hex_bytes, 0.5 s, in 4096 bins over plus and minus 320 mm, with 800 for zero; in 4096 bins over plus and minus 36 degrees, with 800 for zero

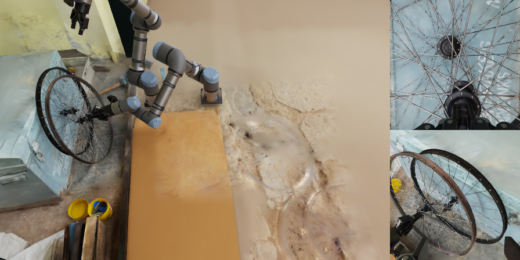R -719 805 1348, -46 78 -42, -67 -1 74, 88. L -728 1217 1080, -96 27 -7, 27 96 3, 14. Camera 1517, -5 79 61, 100 7 0

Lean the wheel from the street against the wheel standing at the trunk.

80080080080080080000180080081F800800800FFF
